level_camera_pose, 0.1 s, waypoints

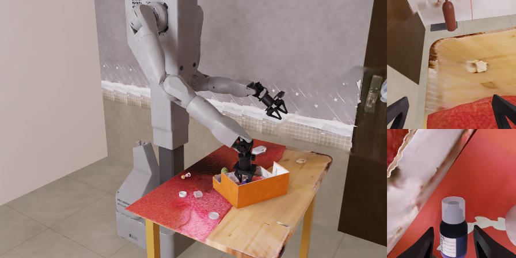R 254 863 1613, 8 98 15, 89 0 -45, 42. L 515 656 2034, 69 61 -39, -58 14 -81, 89. Base. Head 0 66. Camera 884, 0 34 94, 100 0 0
R563716653508598515589500455042 L629664758569561461442514419089 B500500500 E500500

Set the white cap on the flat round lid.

R566713654508598515589500454046
